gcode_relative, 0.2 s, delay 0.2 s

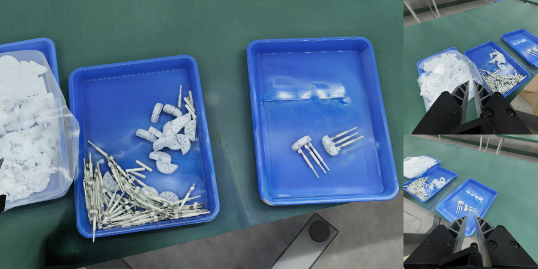R 329 -320 210, 58 38 -73, 58 -81 4, 13. L 337 302 195, 60 -27 -75, -41 -91 0, 7. Camera 105 15 887, 36 -2 -93, -5 -100 0

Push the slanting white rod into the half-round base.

T1 G91 G1 X-3.3 Y13.4 Z-5.7 A-1.4 B1.7 C1.9 S12.3
T2 G91 G1 X-1.9 Y-17.8 Z-8.1 A1.6 B2.3 C-0.5 S7.0
